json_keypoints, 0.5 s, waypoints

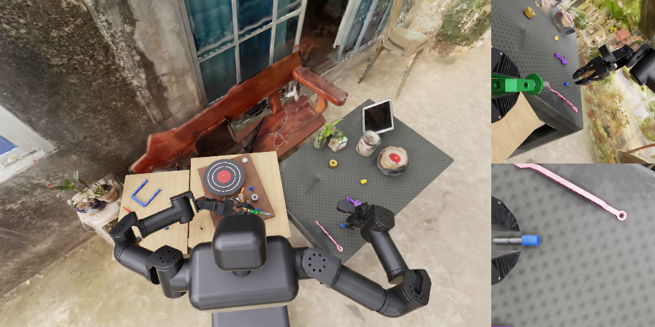R 200 -542 55, 4 8 -100, 87 -49 -1, 22. L 278 -59 167, -15 -94 -29, -84 28 -46, 14. Camera -93 -20 1300, 49 -3 -87, -9 -100 -2
{"right": {"points": [195.1, -552.0, 174.1, 181.8, -531.7, 54.7, 218.1, -552.0, 54.5]}, "left": {"points": [296.0, 54.7, 202.1, 263.7, -53.8, 158.9, 292.3, -63.3, 174.5]}}

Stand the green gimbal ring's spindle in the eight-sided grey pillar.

{"right": {"points": [195.1, -552.1, 174.0, 181.8, -531.8, 54.7, 218.1, -552.1, 54.4]}, "left": {"points": [332.1, -34.2, 252.1, 300.7, -88.3, 149.3, 308.6, -104.7, 157.5]}}
